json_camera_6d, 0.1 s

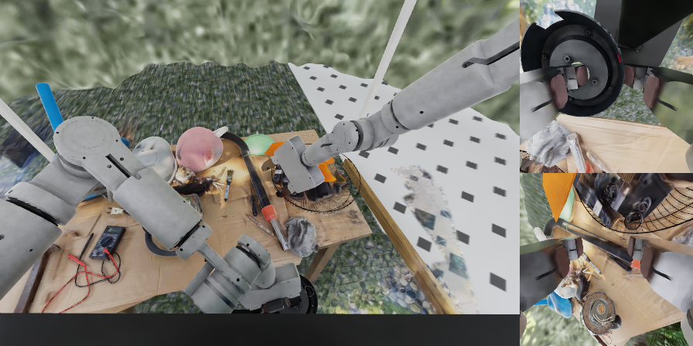R 54 29 886, -28 24 93, 47 88 -9, 101. L 58 430 729, 16 65 74, -97 26 -1, 62. Base. Head 0 50. Camera 1522, 0 -65 -76
{"right": {"position": [0.054, 0.029, 0.886], "rotation": [0.840, -0.411, 0.354, 0.467, 0.880, -0.087], "gripper": 0.101}, "left": {"position": [0.058, 0.430, 0.729], "rotation": [0.198, 0.711, -0.675, -0.966, 0.257, -0.014], "gripper": 0.062}, "base": [0.000, 0.000, 0.000], "head": [0.001, 0.872]}

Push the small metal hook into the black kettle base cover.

{"right": {"position": [0.042, 0.034, 0.898], "rotation": [0.851, -0.401, 0.340, 0.455, 0.886, -0.095], "gripper": 0.101}, "left": {"position": [0.059, 0.444, 0.736], "rotation": [0.197, 0.707, -0.679, -0.966, 0.257, -0.013], "gripper": 0.061}, "base": [0.000, 0.000, 0.001], "head": [0.002, 0.874]}
